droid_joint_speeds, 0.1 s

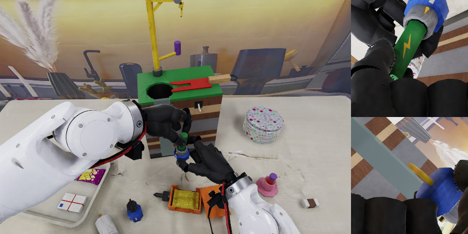R joints -110 -82 78 -104 -41 -21 0, 400 -14 179, 21 97 -12, -98 21 -3, 37, tips -36 -120 208, -22 -158 206, -30 -119 117, -5 -123 123, 0 -119 94. L joints 56 -49 -44 -121 19 24 -36, 400 -24 254, -20 -72 -67, 98 -17 -11, 14, tips 2 128 216, 3 145 203, -11 112 130, -3 124 111, 16 121 105. Camera 71 -10 673, 69 2 -72, -2 -100 -4

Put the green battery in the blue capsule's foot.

[0.00, 0.00, 0.00, 0.00, 0.00, 0.00, 0.00, 1.00, 0.000, 0.000, 0.000, 0.000, 0.000, 0.000, 0.000, 0.000, 0.000, 0.000, 0.000, 0.000, 0.000, 0.000, 0.000, 0.14, 0.06, -0.03, -0.03, 0.01, -0.10, 0.19, 1.00, 0.000, 0.000, 0.000, 0.000, 0.000, 0.000, 0.000, 0.000, 0.000, 0.000, 0.000, 0.000, 0.000, 0.000, 0.000]
